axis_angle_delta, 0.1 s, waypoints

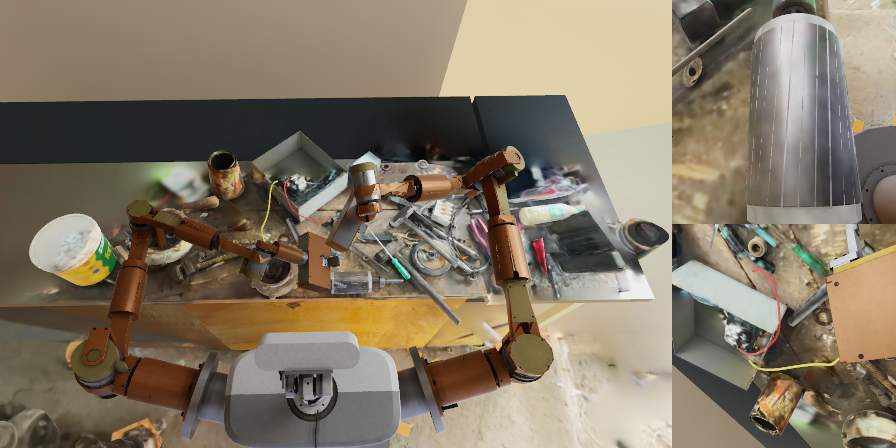R 382 -67 324, 41 17 -90, -83 47 -29, 84. L 332 -67 113, 3 -71 -71, -100 -2 -2, 84. Camera -122 -41 1217, 49 -1 -87, -2 -100 0

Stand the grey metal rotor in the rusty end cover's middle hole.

right position: 0.0 0.0 0.0; rotation: -0.81 0.23 0.54 0.2; gripper: 8.4
left position: -0.5 0.0 -2.0; rotation: 0.21 0.96 -0.20 0.2
